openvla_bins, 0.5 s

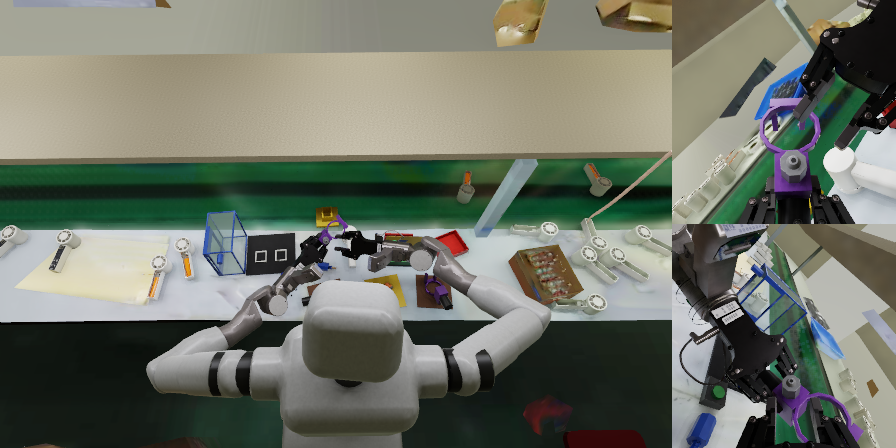R 10 59 1183, -96 -13 27, 6 -97 -24, 32. L -45 52 1229, 58 -70 43, 65 71 27, 30. Camera 1234, 0 -52 -85

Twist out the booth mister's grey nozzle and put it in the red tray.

123 127 129 128 128 128 116 128 129 128 128 128 128 0
